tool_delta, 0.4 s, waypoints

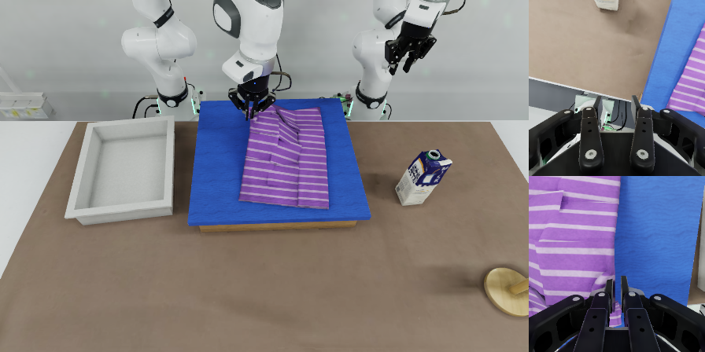R -37 663 691, -12 99 -1, -99 -12 0, 12. L 387 563 778, -1 100 0, -97 0 -26, 42. Camera 882, 1 81 58, 100 -1 0

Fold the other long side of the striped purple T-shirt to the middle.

R506500501498499502488 L500500500500500500499
